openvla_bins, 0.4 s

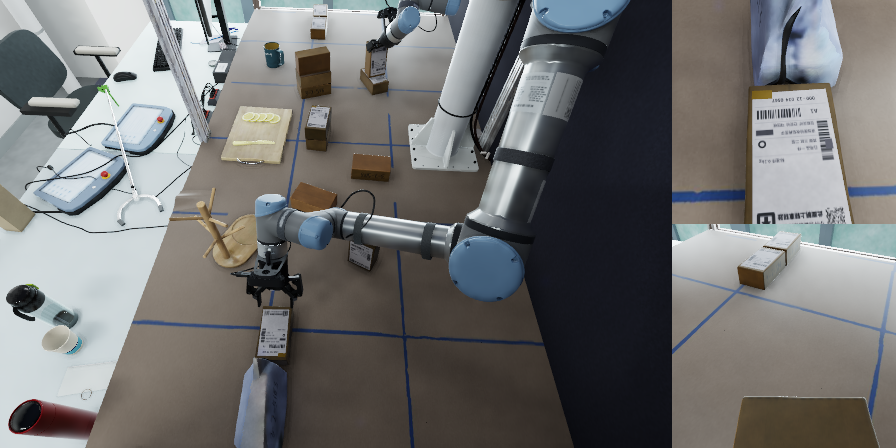R 187 -789 1543, -27 -13 95, 93 -29 22, 85. L -168 230 962, -3 89 45, -100 -4 2, 87. Camera 1003, 1 -57 -82

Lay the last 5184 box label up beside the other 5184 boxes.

128 124 123 128 128 128 130 128 128 128 128 128 128 255
